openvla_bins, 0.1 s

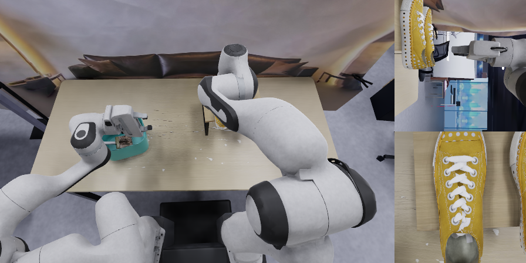R 115 -125 888, 1 43 90, 100 -5 2, 78. L -198 -36 832, 100 -3 1, 0 -44 -90, 77. Camera 1065, -1 -44 -90

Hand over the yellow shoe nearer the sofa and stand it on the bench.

128 128 128 128 128 128 254 128 128 128 128 128 128 253
